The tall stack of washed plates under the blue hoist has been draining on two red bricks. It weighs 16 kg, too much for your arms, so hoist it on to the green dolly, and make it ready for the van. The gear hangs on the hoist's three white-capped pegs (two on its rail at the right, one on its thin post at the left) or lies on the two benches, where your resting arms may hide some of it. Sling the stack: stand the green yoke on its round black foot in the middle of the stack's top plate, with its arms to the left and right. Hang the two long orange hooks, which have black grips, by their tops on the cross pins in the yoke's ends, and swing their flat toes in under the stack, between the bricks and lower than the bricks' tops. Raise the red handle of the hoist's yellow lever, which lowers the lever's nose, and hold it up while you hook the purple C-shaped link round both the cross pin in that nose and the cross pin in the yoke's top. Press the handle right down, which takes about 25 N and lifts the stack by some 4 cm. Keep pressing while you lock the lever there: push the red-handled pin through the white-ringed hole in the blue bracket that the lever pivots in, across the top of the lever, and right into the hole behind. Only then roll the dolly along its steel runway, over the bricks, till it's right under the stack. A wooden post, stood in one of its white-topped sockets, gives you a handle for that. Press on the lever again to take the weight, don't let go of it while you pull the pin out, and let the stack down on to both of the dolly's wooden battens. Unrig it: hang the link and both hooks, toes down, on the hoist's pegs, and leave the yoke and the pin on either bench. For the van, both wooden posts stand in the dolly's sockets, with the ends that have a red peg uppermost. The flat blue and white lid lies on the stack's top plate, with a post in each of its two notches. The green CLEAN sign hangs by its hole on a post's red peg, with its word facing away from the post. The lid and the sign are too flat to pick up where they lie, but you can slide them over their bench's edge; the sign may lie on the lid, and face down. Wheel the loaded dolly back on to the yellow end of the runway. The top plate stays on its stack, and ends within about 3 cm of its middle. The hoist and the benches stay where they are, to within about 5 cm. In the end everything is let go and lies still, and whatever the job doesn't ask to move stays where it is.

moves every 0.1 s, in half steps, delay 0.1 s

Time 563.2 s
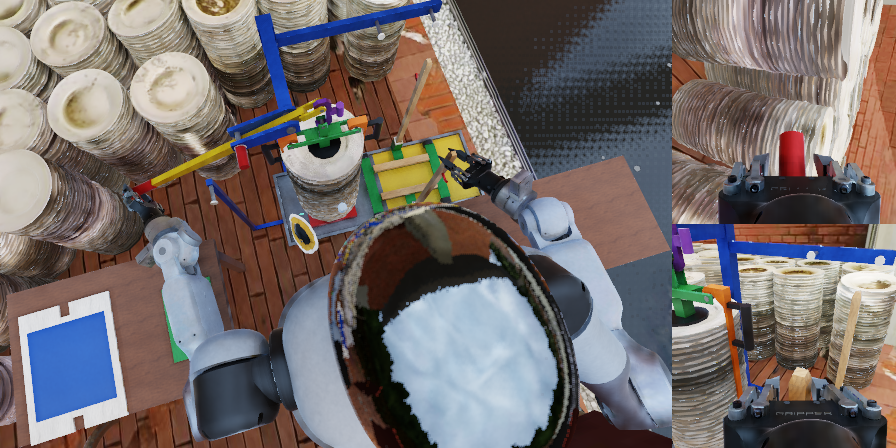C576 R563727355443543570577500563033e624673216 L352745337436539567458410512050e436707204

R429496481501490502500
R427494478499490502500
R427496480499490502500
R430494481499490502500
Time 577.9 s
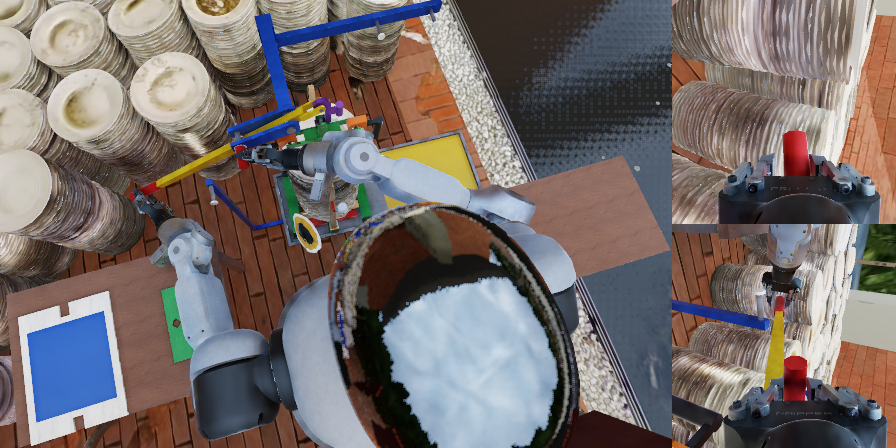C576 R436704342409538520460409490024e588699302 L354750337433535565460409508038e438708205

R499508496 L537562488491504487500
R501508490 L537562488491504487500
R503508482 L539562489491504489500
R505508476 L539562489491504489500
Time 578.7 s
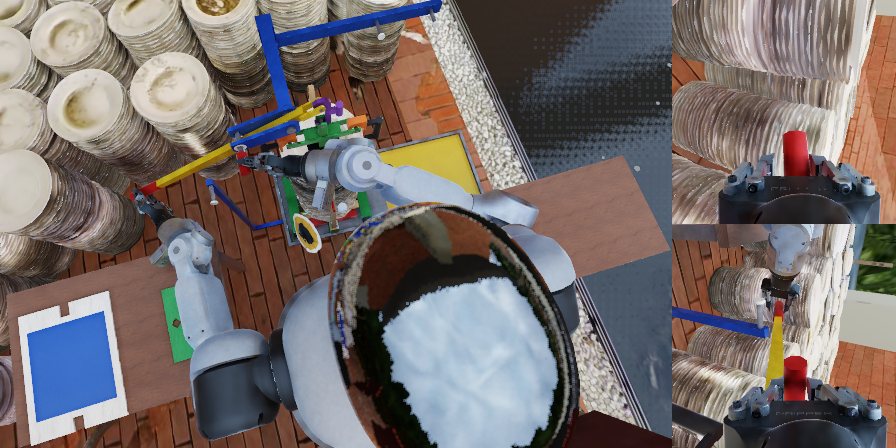C576 R437704338409537520461409490024e590700299 L354750337433535565460409508038e438708205

R506508475 L537562488491504489500
R506508475 L537562488491504489500
R505508476 L539562489491504487500
R507508477 L539562489491504487500
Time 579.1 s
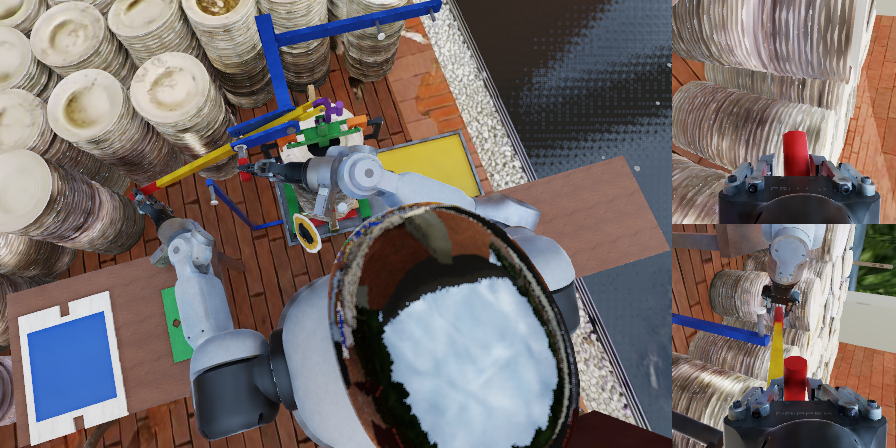C576 R438704334409537520461409490024e591701297 L354750337433535565460409508038e438708205

R507506477 L539562489491504487500
R507506477 L537562488491504489500
R505506485 L539562489491504489500
R504506487 L539562489491504487500
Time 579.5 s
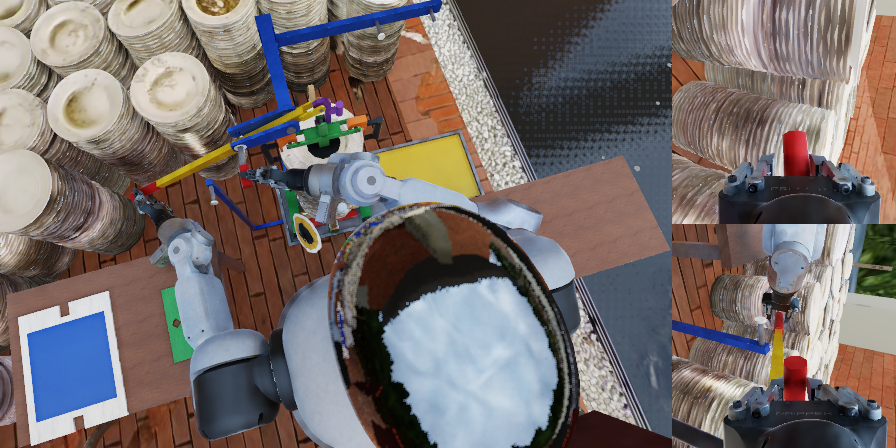C576 R438704330409537519460409490024e593701296 L354750337433535565460409508038e438708205

R505506489 L539562489491504487500
R506506487 L539562489491504487500
R506506487 L537562488491504487500
R506506487 L539562489491504487500
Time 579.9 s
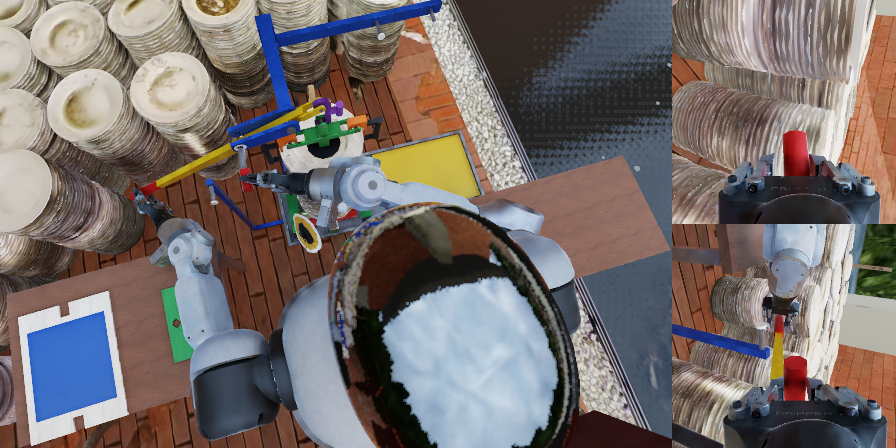C576 R439704328409537519460409490024e593701295 L354750337433535565460409508038e438708205

R504506487 L539562489491504489500
R505506491 L537562488491504489500
R503506497 L537562488491504487500
R502506501 L539562489491504487500
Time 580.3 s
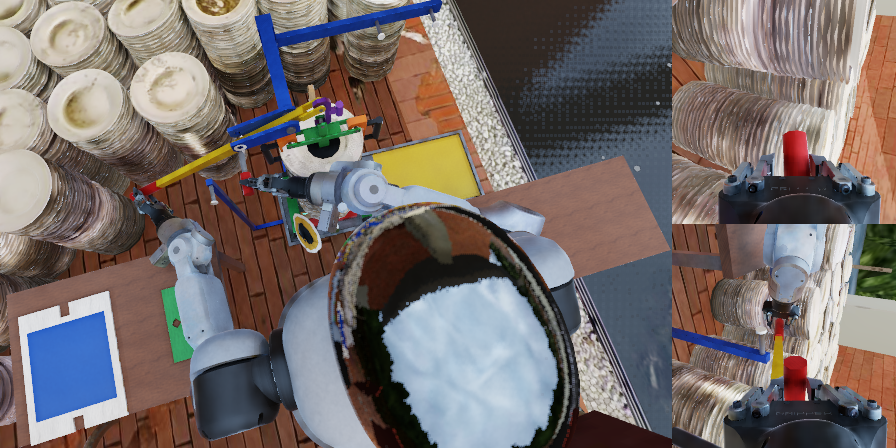C576 R439704326409537519460409490024e594701294 L354750337433535565460409508038e438708205

R502504501 L539562489491504487500
R502504501 L537562488491504489500
R502504501 L537562488491504489500
L539562489491504487500
L539562489491504487500
L537562488491504489500
L537562488491504489500
R530502503494508492490 L533554487491506489500
R561502504488516486490 L529546486492508491500
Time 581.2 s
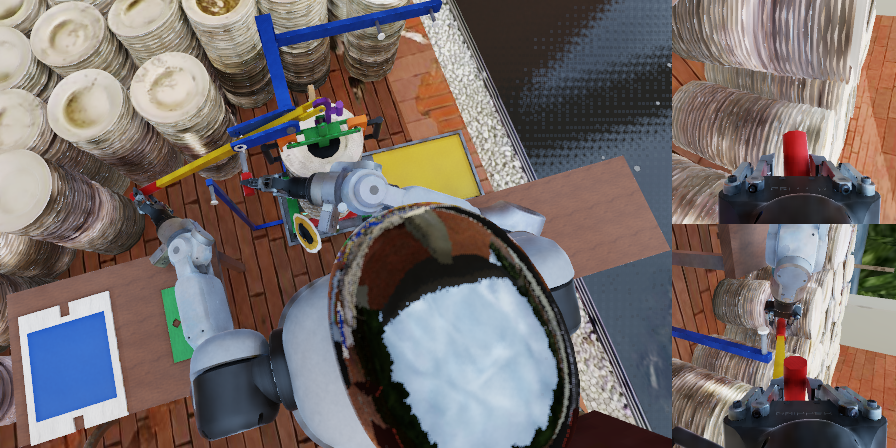C576 R442706326411541521457410492024e595701294 L354750337433535565460409508038e438708205

R560494501489516488490 L527542485492508493500
R558492501489514488490 L525540485493506494500
R566496503485514487490 L525540487493506494500
R569494508487514488490 L525540487493506494500
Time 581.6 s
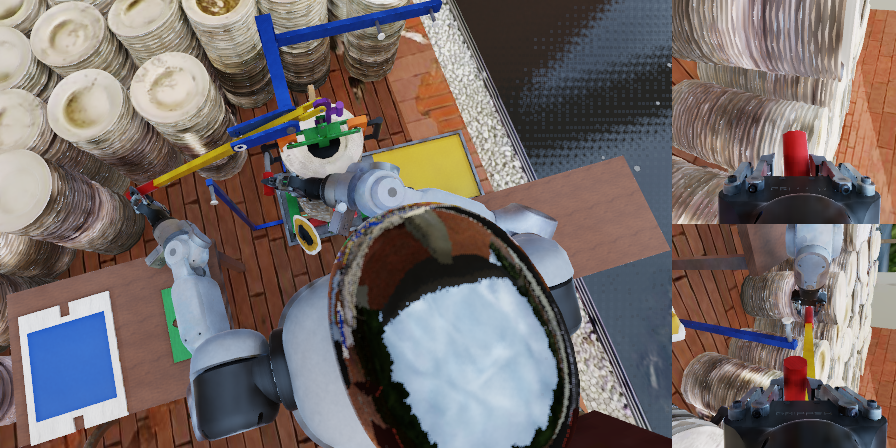C576 R456706327419552526448415506024e601699292 L353746337433532567463408508038e437707203

R569496508487512488490 L523540486492506493500
R571498509487512488490 L523538486492508493500
R573498514489512488490 L523538486493508494500
R546498507492508493490e520492487 L525548485492506491500
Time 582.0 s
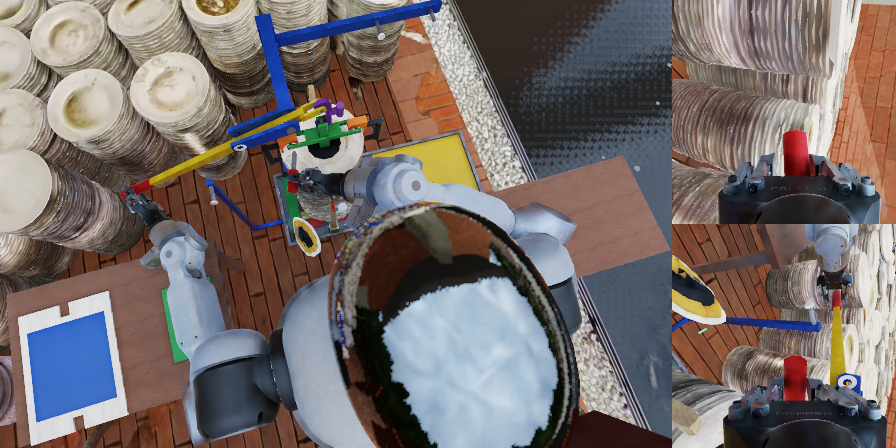C576 R470707329427562528441422519024e607695291 L351742337434530569466406508038e435706202

R545500509493508494490e521492485 L525550485492506491500
R558504507490510493490 L525548485492506491500
R574506512488512490490 L524546484492506493500
R548502508492506493490 L525550485492504491500
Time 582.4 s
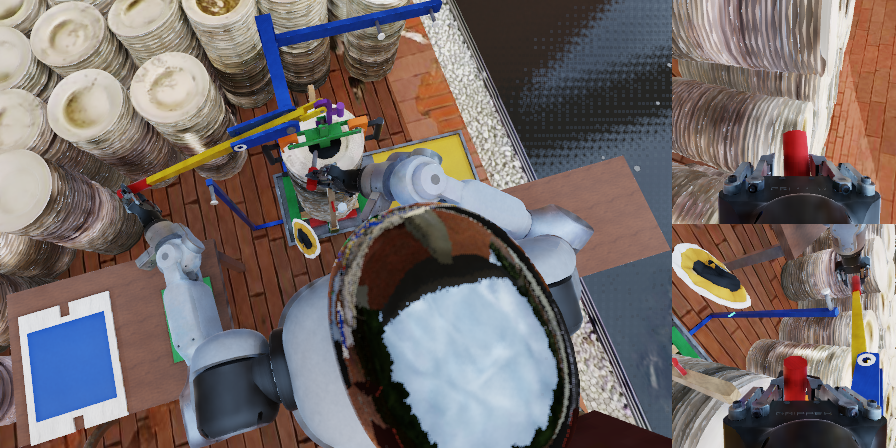C576 R482708331432568528438427528024e614692289 L350740337435528571468406507038e434705201

R547506510493508494490 L525552485492504491500
R560510510490510493490 L525550485492504491500
R572514511488512490490 L523550486490506491500
R547506510493508494490 L525554485490506491500
